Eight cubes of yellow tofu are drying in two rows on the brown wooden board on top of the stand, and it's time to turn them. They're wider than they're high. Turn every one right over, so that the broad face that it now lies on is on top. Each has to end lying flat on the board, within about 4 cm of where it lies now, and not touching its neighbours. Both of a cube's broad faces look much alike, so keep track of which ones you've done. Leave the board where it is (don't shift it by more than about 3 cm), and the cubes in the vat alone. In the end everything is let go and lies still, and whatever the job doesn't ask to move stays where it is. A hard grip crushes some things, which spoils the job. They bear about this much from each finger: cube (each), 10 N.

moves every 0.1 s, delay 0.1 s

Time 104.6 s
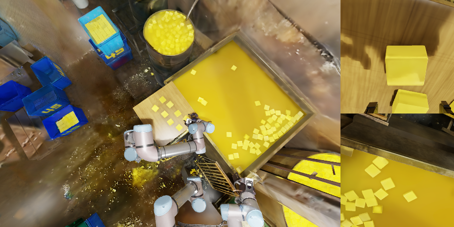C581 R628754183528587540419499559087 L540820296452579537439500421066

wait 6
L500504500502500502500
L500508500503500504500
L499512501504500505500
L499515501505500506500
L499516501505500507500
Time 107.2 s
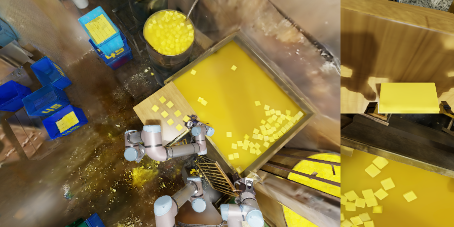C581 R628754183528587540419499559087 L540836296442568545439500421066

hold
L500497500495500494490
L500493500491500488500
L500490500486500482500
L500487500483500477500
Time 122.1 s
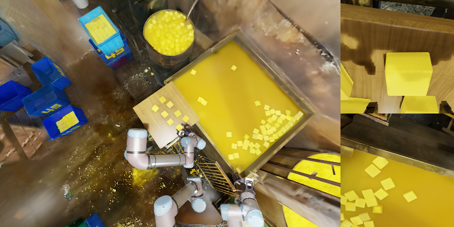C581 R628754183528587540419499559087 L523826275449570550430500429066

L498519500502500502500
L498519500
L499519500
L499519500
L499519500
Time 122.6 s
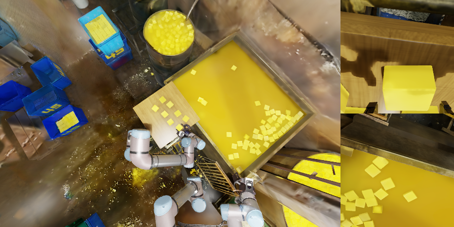C581 R628754183528587540419499559087 L523831275448568551430500428066

L499515500
L499512500
L499510500
L499507500501500501482
L499505500501500501482
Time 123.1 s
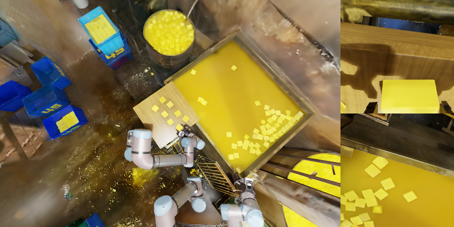C581 R628754183528587540419499559087 L523835275448568551430500428066

L499503500501500501482
L499502500500500500490
L499497500495500495488
L500493500489500490500
L500490499484500484500
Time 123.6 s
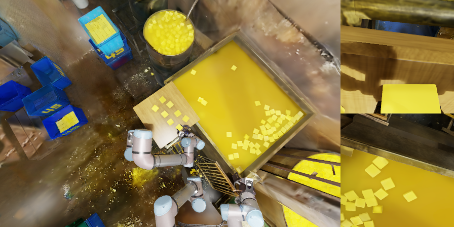C581 R628754183528587540419499559087 L523836275449570550430500429049

L501487499480500479500
L501489499477500477500
L502490499476500475500
L502492499475500474500
L502494499475500474500
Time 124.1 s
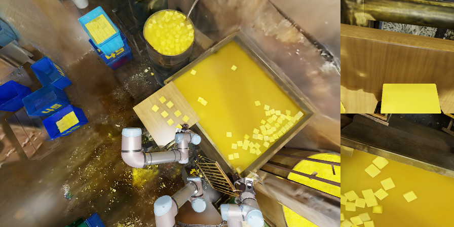C581 R628754183528587540419499559087 L523833275466588532430499428048

L502495499475500474500
L503496499476500474500
L503497498476500474500
L503497498476500474500
L503498498476500474500
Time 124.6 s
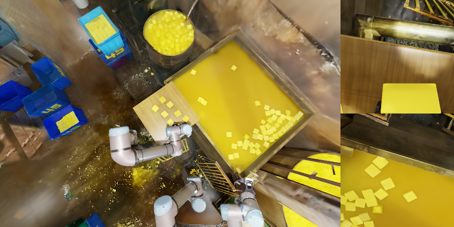C581 R628754183528587540419499559087 L524833274491599507430499428048

L502498499475500474500
L502499499475500474500
L502499499475500474500
L502499499476500474500
L502500499477500475500
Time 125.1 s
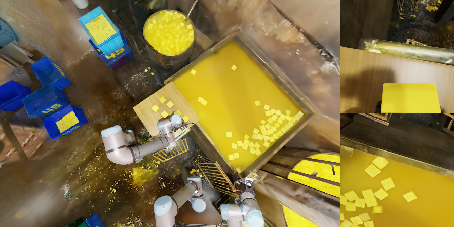C581 R628754183528587540419499559087 L524833273518597481430499428048

L501500499482500480500
L501500500484500482500
L501500500485500484500
L501501500485500484500
L501501500488500487500
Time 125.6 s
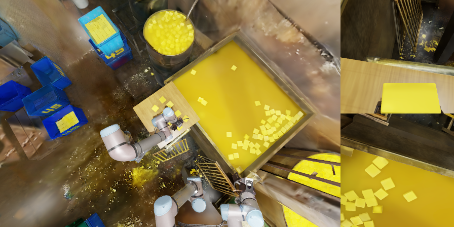C581 R628754183528587540419499559087 L525834273536586464430499429048

L500501500489500488500
L500501500490500488500
L500502500489500488500
L500501500492500491500
L500501500494500494500
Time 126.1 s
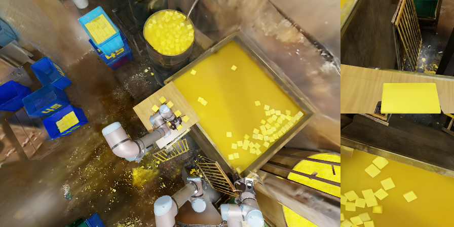C581 R628754183528587540419499559087 L525834273546576454430500429048

L500500500497500496500
hold
hold
hold
hold
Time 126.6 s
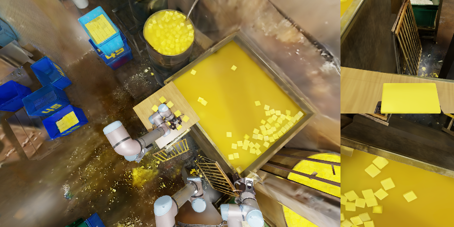C581 R628754183528587540419499559087 L525834273549573452430500429048

hold
L500500501503500503518
L500500501506500506518
L500501501512500513518
L500500501517500517518
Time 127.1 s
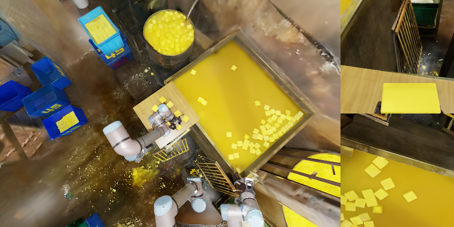C581 R628754183528587540419499559087 L525835273547576454430500429055

L500500501521500521512
L500500501523500523500
L499499501524500524500
L499499501525500525500
L499499502525500525500
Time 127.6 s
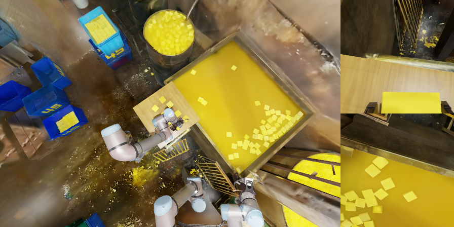C581 R628754183528587540419499559087 L525836273527592473430499429066

L499498502526500525500
L500498502526500525500
L500497502526500525500
L500497502526501525500
L500497502526501525500
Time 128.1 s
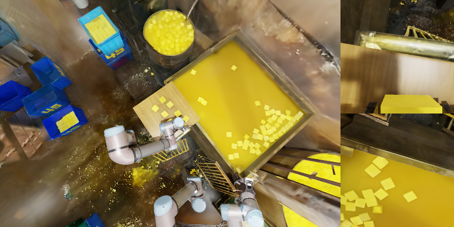C581 R628754183528587540419499559087 L524836273501600498430499428066

L500498501526501525500
L500497501526501525500
L500497501526501525500
L500497501525500525500
L500497501525500525500
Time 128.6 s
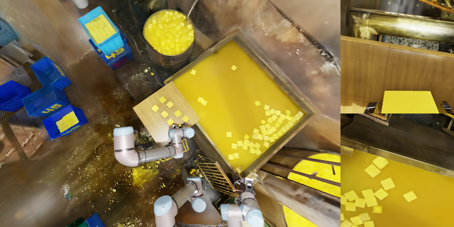C581 R628754183528587540419499559087 L524836274474594524430499428066

L501497501525500525500
L501496501526501525500
L501496501526501525500
L501496501520501519482
L502497500514501514482
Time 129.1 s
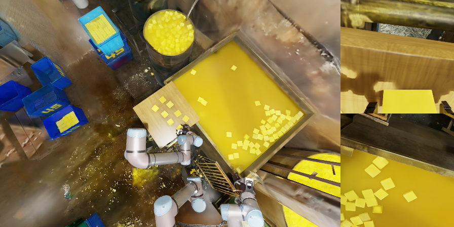C581 R628754183528587540419499559087 L523836274452575546431499428066

L502497500508501507482
L502498500504501503490
L502495499497501496488
L502492499491501490500
L503490499485501484500
